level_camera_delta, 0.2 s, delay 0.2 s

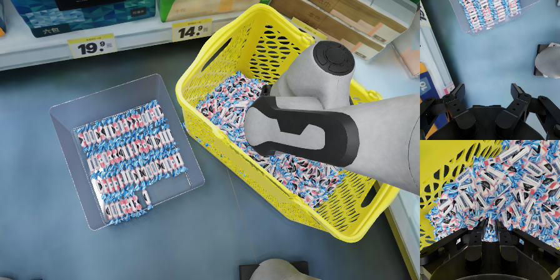R 265 750 252, 0 100 0, 28 0 -96, 18. L -345 514 142, -2 100 -1, 5 0 -100, 85. Camera 830, 16 96 25, 99 -16 0

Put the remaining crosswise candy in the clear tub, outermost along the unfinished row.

R500501499500500500482
